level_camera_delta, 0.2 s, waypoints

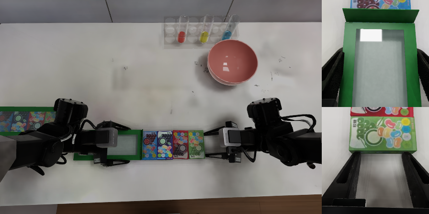R 137 609 81, -79 61 -1, -1 0 100, 52. L -101 606 80, 80 60 1, 1 0 -100, 87. Camera 622, 0 95 31, 100 0 0

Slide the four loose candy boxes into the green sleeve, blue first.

R497500500500500500499 L499502500499500501498
